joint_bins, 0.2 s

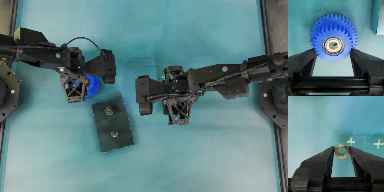R joints 4 8 24 1 46 -1, -31 -75 87, -2 20 -98, 100 8 -1, 24. L joints 7 1 42 1 46 -1, 36 187 42, 1 1 -100, -99 -13 -1, 54. Camera -173 11 805, 22 -3 -98, 1 -100 3

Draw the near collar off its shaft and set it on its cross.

124 130 133 128 120 130 0 128 128 128 128 128 128 55
